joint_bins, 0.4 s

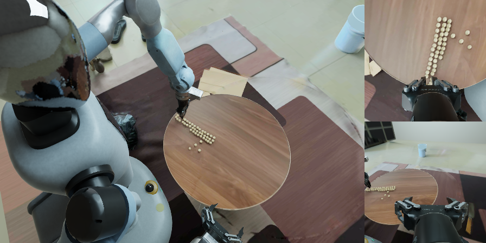R joints -110 77 71 136 18 -33 -38, 307 -323 266, 79 23 -57, 27 -96 -1, 104. L joints -41 -73 131 -85 -107 24 5, 444 210 36, 0 0 -100, -82 -57 0, 18. Camera 83 -387 1152, 26 44 -86, 86 -51 0

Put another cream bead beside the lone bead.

128 128 128 128 128 128 128 255 129 126 132 131 127 125 131 49
